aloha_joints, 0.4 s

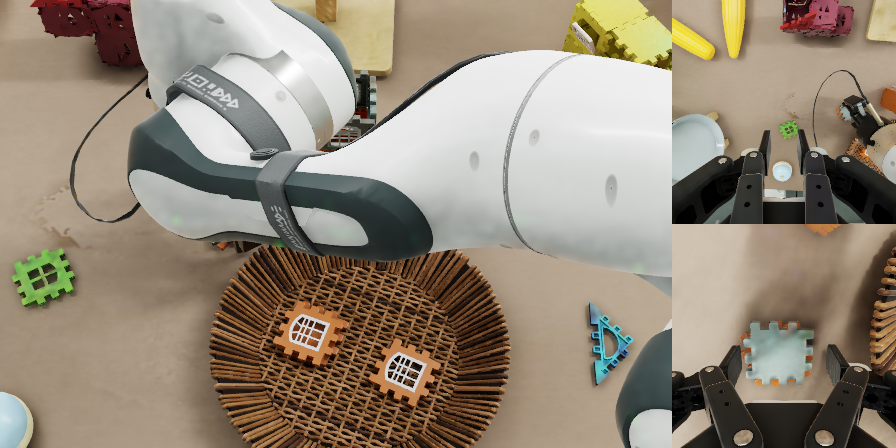R joints 33 39 14 -84 -10 121 108, 495 130 15, -1 0 -100, -85 -53 1, 71. L joints 3 1 -12 -94 0 95 -10, 561 329 309, 0 0 -100, 5 -100 0, 28. Camera -7 2 867, 50 2 -86, 4 -100 0
[0.054, 0.016, -0.205, -1.649, 0.001, 1.653, -0.168, 0.32, 0.581, 0.680, 0.246, -1.465, -0.170, 2.115, 1.887, 0.81]

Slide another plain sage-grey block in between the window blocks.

[0.054, 0.016, -0.205, -1.649, 0.001, 1.653, -0.168, 0.32, 0.584, 0.693, 0.245, -1.444, -0.176, 2.107, 1.888, 0.16]
